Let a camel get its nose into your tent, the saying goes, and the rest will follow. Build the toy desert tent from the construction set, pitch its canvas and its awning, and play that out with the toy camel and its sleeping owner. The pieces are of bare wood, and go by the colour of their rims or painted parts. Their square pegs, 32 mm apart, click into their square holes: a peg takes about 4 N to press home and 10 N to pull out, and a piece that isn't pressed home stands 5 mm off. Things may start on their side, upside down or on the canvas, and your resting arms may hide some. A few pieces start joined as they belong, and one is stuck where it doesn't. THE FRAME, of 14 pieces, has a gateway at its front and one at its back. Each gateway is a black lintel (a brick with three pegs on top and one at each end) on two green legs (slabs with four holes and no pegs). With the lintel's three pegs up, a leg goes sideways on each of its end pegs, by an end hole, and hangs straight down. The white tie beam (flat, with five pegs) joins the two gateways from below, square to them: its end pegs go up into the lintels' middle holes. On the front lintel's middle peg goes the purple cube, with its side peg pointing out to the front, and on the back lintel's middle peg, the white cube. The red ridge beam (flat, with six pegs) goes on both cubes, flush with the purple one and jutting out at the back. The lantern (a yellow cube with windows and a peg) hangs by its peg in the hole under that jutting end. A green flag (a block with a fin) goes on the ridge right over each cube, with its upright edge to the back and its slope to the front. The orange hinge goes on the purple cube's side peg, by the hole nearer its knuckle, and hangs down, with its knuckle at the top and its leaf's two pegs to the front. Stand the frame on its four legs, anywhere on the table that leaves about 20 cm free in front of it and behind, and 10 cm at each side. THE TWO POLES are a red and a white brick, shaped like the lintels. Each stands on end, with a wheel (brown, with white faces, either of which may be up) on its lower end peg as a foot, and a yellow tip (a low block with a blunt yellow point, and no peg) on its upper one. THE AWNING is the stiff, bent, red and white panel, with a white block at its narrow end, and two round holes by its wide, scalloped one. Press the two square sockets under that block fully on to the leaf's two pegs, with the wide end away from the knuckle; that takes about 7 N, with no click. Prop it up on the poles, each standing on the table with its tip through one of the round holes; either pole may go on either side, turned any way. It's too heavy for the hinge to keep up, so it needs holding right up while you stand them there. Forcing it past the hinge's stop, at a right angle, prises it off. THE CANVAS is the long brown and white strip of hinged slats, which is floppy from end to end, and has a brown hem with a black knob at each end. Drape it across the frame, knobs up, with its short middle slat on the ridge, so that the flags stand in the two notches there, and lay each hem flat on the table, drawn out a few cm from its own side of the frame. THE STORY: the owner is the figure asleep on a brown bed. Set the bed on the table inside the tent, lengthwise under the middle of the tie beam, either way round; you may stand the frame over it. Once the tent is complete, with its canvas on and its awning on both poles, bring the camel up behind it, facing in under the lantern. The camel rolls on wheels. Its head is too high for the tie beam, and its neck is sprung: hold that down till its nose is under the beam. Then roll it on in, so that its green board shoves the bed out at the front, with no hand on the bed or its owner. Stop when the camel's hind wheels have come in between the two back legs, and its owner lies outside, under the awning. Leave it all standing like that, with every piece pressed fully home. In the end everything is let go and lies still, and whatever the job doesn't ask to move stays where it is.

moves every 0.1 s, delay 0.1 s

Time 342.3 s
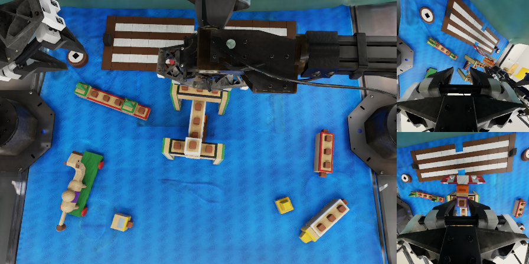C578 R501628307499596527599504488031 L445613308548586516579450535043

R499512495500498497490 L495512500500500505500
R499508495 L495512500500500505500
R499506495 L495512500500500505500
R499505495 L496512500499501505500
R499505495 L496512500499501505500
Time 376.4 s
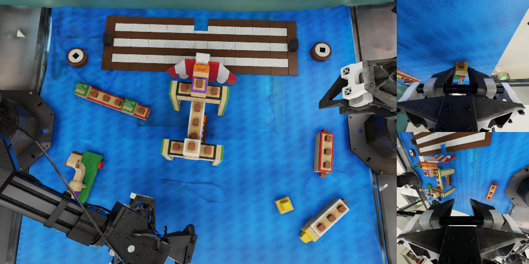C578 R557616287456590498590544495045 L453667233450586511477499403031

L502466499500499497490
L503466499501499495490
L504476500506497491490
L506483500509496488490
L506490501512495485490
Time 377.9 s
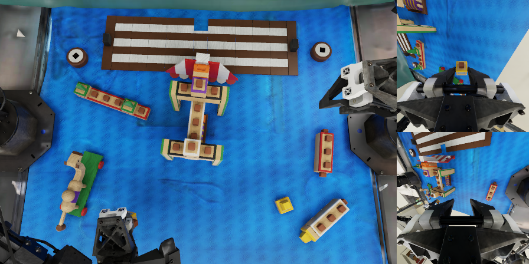C578 R557616287456590498590544495045 L460659234500590544512544411031

L508496504507496479490
L508495505506497478490
L508495505505497477490
L508495504504498477490
L509496504503499478490
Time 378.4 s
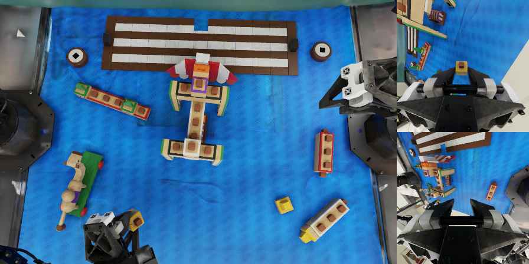C578 R557616287456590498590544495045 L463659235525581553533544416031

L509495505502500478490
L509495505501500477490
L509495504499501477490
L509496504498501477490
L509496503496502478490
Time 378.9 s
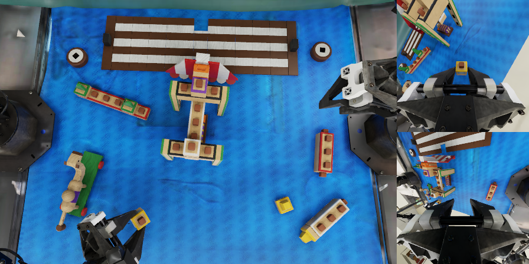C578 R557616287456590498590544495045 L467659235549569553547530417031

L509496504496503478490
L509497503494504479490
L510498502493504480490
L509501502493505483490
L508504502494505486490
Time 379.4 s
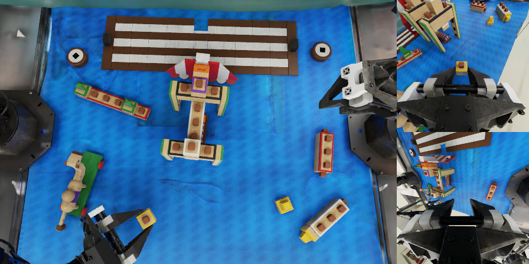C578 R557616287456590498590544495045 L472659235570556544551505414031

L505504503497503491490
L502505503500502496490
L500508504
L499511504
L499512504502501499490
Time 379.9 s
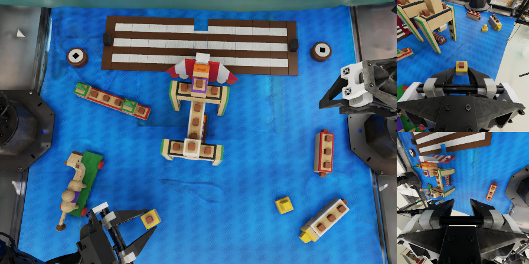C578 R557616287456590498590544495045 L473660235576552540548497413031

L499512505
L499509505
L499506505
L499503504
L499503504
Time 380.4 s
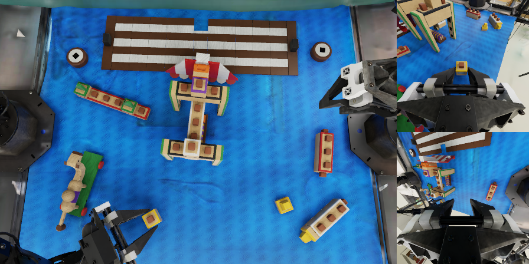C578 R557616287456590498590544495045 L473663235576551539548496412031

L499503504
L499503505
L499503505
L499503504
L499503505
L498503505
L498503505
L499503505
L499503505
L499503504
L499507505
L499510505
L499512505
L498510505
L499510505
L498511505
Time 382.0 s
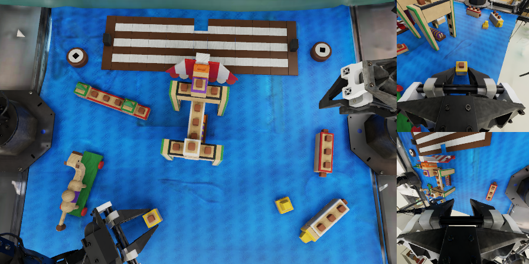C578 R557616287456590498590544495045 L473666235576551539548496412031

L498511505
L498508505
L498505505
L499503505
L498503504
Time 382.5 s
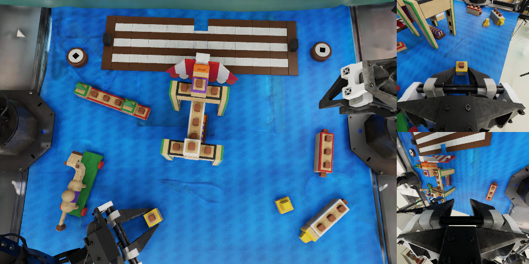C578 R557616287456590498590544495045 L473668235576551539548496412031

L498503504
L499503505
L499503505
L499502505
L499503505
L499503505
L499503505
L499503505
L499503505
L499503505502499501530
L499502505502499501530
L499503505502500501525
L500502504502500500506
L500501504
L500502505
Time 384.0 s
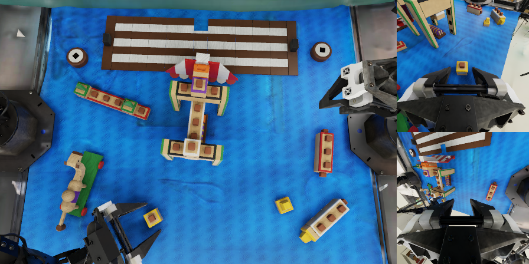C578 R557616287456590498590544495045 L473668235576552540548496413059

L500501504
L491492499
L482483493501500499500
L477474491500500500500
L478469494500500502500
L486469508501500507500
L492471519502500511500
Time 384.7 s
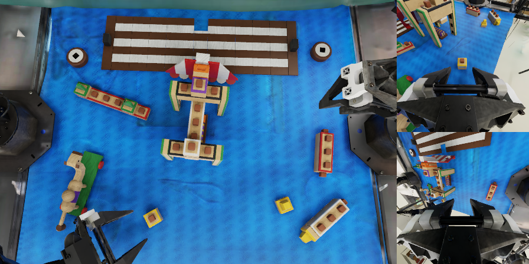C578 R557616287456590498590544495045 L466660231575554539547498412059

L496477527504501514500
L498483532505501515500
L499487532504502516500
L499489531503502516500
L499491530502502516500
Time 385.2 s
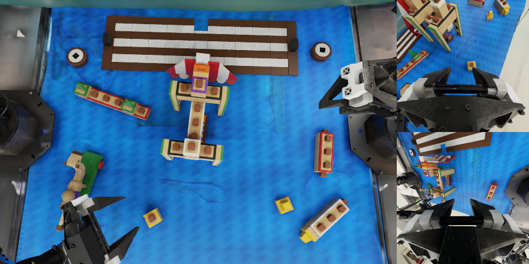C578 R557616287456590498590544495045 L464651240563567539542513410059

L498492530502503516500
L498493530501504515500
L498494530500504515500
L498496529499505514500
L498496528499505514500
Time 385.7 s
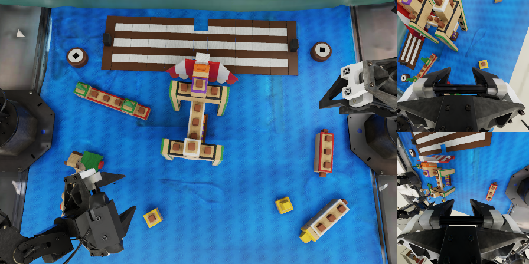C578 R557616287456590498590544495045 L463647252547582534528523407059

L498497529498506513500
L497498528498506512500
L498498528497506510500
L497499527496506510500
L498500528496506509500
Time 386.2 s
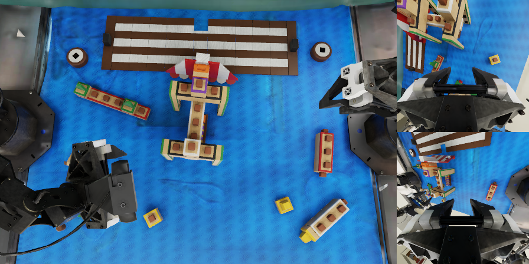C578 R557616287456590498590544495045 L462644262535590525511523403059

L498501527496506508500
L497501527495506507500
L497502526495507507500
L498502527495507506500
L498503526495506505500
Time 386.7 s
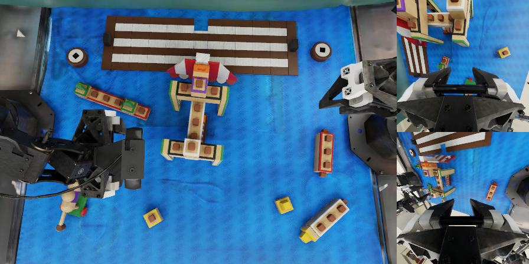C578 R557616287456590498590544495045 L461643273528595514496516401059

L498504526494506503500
L498504525495506503500
L498505526495506502500
L498505526495506501500
L498507525495506501500
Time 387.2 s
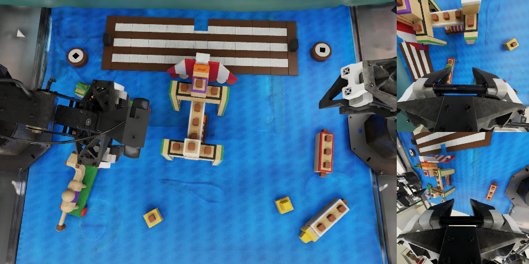C578 R557616287456590498590544495045 L461643284527596504482509402059

L498507525495506500500
L497512524495506501500
L497516525495505501500
L497519524495505502500
L498522524495505502500
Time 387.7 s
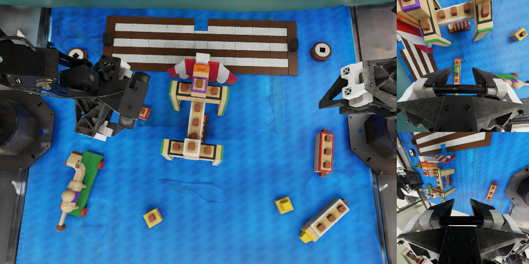C578 R557616287456590498590544495045 L461645293527596496471504404059

L497517515496502502500
L498519510497500503500
L498521506497500503500
L498522506497500503500
L498519506498499503500
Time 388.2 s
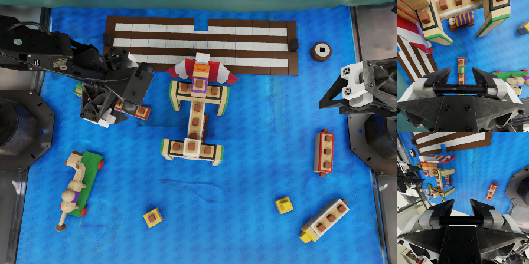C578 R557616287456590498590544495045 L461652299526596490466500406059

L497517503498499503500
L497516501
L498515502
L497516501
L497515501
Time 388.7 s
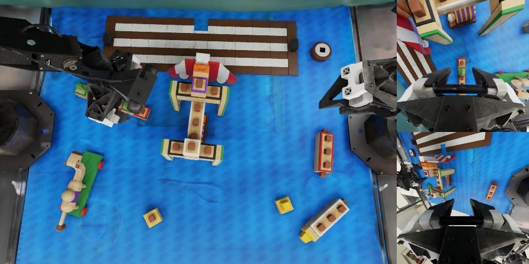C578 R557616287456590498590544495045 L461656300525596489465498406059

L497514501
L497511501
L496509501
L496507501
L496507501
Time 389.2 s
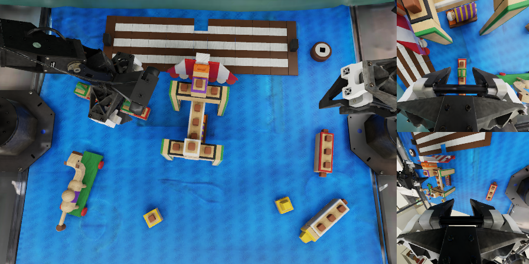C578 R557616287456590498590544495045 L461658300525596489466498406059

L496507501
L496507501
L496507501
L497506501
L496507501
L497505502
L498504501
L498504501
L498504501
L498504501
L498504501
L498504501
L497504501
L498503501
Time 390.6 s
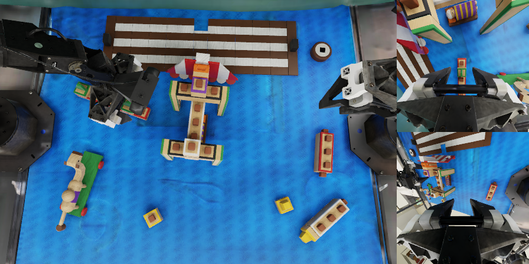C578 R557616287456590498590544495045 L461659300524597489466497406059

L499502501
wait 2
L502510499
L503517499
L503517498
L503515497
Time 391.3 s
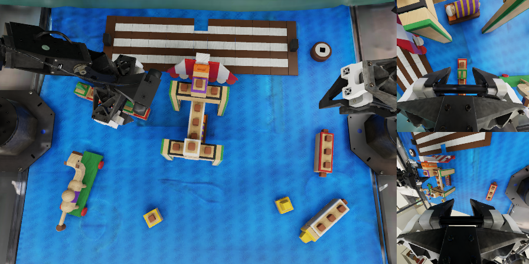C578 R557616287456590498590544495045 L461663300523597489467497406059

L503513497
L503511497
L502510496
L501507496
L501507497
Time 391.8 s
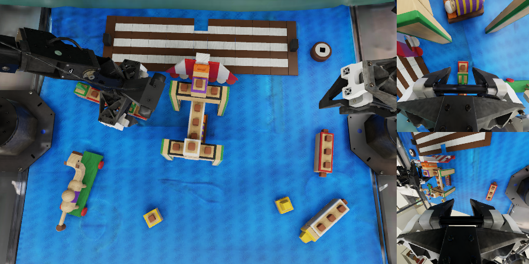C578 R557616287456590498590544495045 L462668300524597489468497405059

L501508497
L501509497
L500506497
L499503497
L500501497
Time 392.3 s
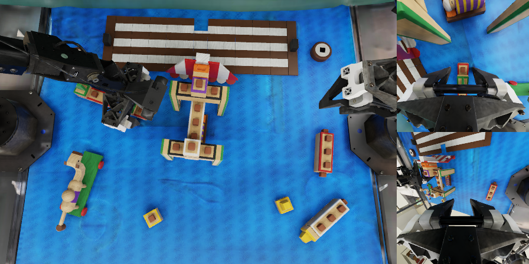C578 R557616287456590498590544495045 L463670300524597489468497405059

L499501497
L499501497
L499501497
L500500497
L499501497
L499501497
L500500497
L500500497
L499501497
L499501498
L500500498
L500500498
L500500498500501500460
L499501498500501500460
L500500497500501500460
L500500497500500500470
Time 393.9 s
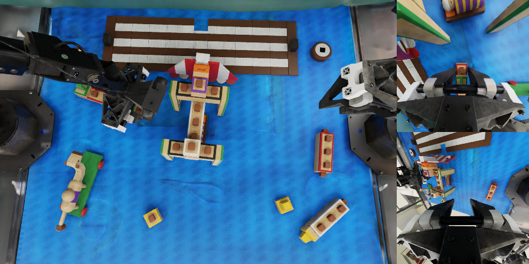C578 R557616287456590498590544495045 L463670300524597489467497406031

L500500498500500500470
L500500498500501500470
L500500498
L500500498
L500500498
L500500497
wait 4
L502485500501500499490
L505470501501500497490
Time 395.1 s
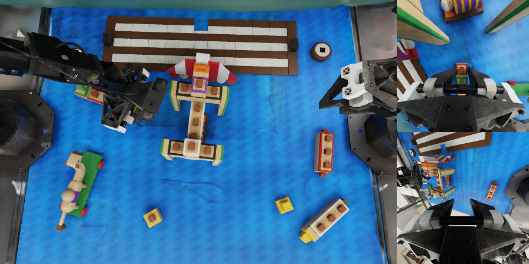C578 R557616287456590498590544495045 L463670299523597489467497406031

L507458500502500494490
L509452500502501492490
L509446491503504488490
L510440483504507484490
L512440469503511482490
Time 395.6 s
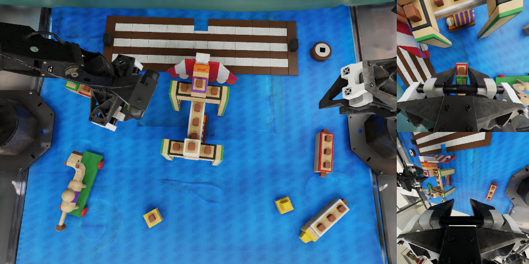C578 R557616287456590498590544495045 L463654297530595490463502407031

L512443459502514483490
L512455457501515487490
L511465460500514491490
L511471462500513494490
L510477475500508495490
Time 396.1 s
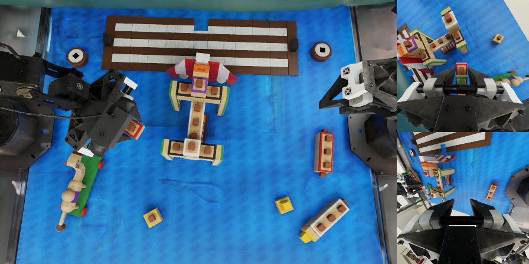C578 R557616287456590498590544495045 L466637278543589483444511418031

L510483472500509497490
L511486467499510498490
L512489460499512499490
L510490470499509499490
L510493471500508500490
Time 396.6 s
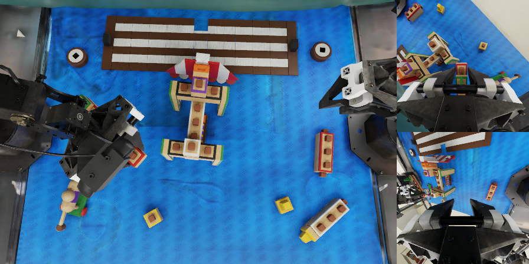C578 R557616287456590498590544495045 L468634264540589476431511429031

L511495467500509501490
L511496459500511502490
L509495469500508501490
L510500471501507502490
L511506469501507503490
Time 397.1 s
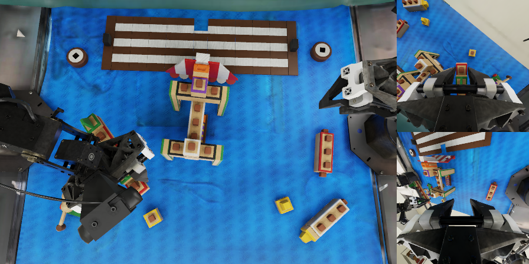C578 R557616287456590498590544495045 L470636251532591472421509439031

L510511464502509505490
L508505472501506503490
L507511478501504503490
L508518481502503505490
L508522481503504506490
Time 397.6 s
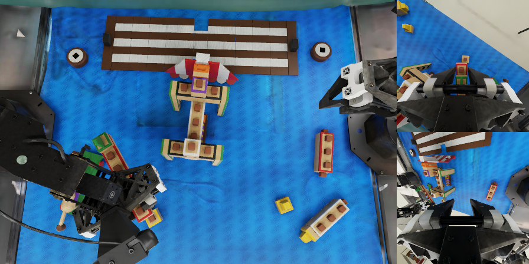C578 R557616287456590498590544495045 L471644240520594473415503447031

L507513485501503503490
L506511491501501502490
L506510495
L506510495500500500490
L505508496
